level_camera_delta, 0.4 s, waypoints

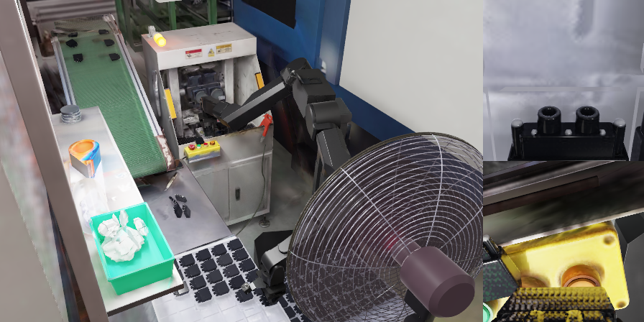R -184 1195 2060, 1 100 -2, 99 -1 17, 48. L 95 1209 941, -3 100 0, -42 -2 91, 47. Camera 1235, 0 56 83, 100 0 0

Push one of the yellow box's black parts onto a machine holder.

R507399565530484510489 L499497498500500500489
